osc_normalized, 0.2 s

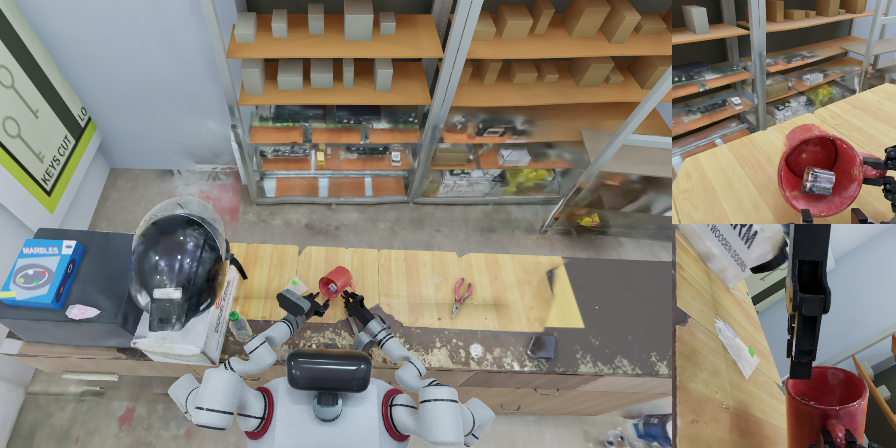R 406 -44 93, 78 61 -14, 38 -30 87, 10. L 385 36 98, 69 -47 -55, -56 -83 0, 35. Camera -138 -9 1342, 55 0 -83, 2 -100 1

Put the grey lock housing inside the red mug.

[0.049, -0.016, 0.002, 0.090, 0.110, -0.026, 1.00, -0.028, 0.029, 0.024, 0.000, 0.000, 0.000, -0.09]
